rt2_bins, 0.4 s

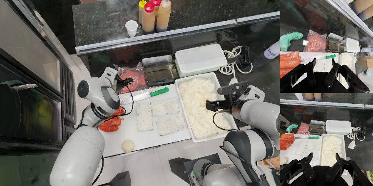R 349 -354 384, 48 -1 -88, 3 -100 2, 89. L 583 35 250, 28 -50 -82, -2 -85 52, 66. Camera 216 50 1144, 31 -8 -95, -24 -97 0

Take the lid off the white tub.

0 128 128 128 128 128 128 0 158 45 110 79 132 127 66
